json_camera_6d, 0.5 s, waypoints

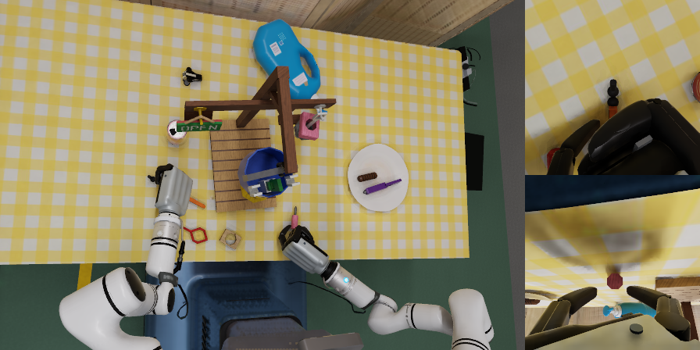R 95 148 1052, -4 -65 76, -95 -21 -23, 32, tips -7 72 134, -6 127 140, -14 89 85, -32 88 81, -51 93 79. L -252 27 968, -50 -6 87, 45 -87 20, 27, tips 13 71 134, 16 121 140, 20 86 84, 37 87 77, 56 94 73. Camera 1032, 25 -9 -96
{"right": {"position": [0.095, 0.148, 1.052], "rotation": [-0.306, 0.731, 0.610, -0.951, -0.206, -0.231], "gripper": 0.032, "thumb": [-0.007, 0.072, 0.134], "index": [-0.006, 0.127, 0.140], "middle": [-0.014, 0.089, 0.085], "ring": [-0.032, 0.088, 0.081], "little": [-0.051, 0.093, 0.079]}, "left": {"position": [-0.252, 0.027, 0.968], "rotation": [-0.741, -0.489, -0.460, 0.453, -0.870, 0.195], "gripper": 0.027, "thumb": [0.013, 0.071, 0.134], "index": [0.016, 0.121, 0.140], "middle": [0.020, 0.086, 0.084], "ring": [0.037, 0.087, 0.077], "little": [0.056, 0.094, 0.073]}}

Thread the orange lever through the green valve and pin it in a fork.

{"right": {"position": [0.091, 0.141, 1.068], "rotation": [-0.306, 0.730, 0.611, -0.951, -0.203, -0.233], "gripper": 0.039, "thumb": [-0.007, 0.073, 0.134], "index": [-0.006, 0.126, 0.140], "middle": [-0.014, 0.089, 0.085], "ring": [-0.032, 0.088, 0.081], "little": [-0.051, 0.093, 0.079]}, "left": {"position": [-0.260, 0.029, 0.985], "rotation": [-0.742, -0.490, -0.458, 0.451, -0.870, 0.200], "gripper": 0.033, "thumb": [0.013, 0.071, 0.134], "index": [0.016, 0.121, 0.140], "middle": [0.020, 0.086, 0.084], "ring": [0.037, 0.087, 0.077], "little": [0.056, 0.094, 0.073]}}
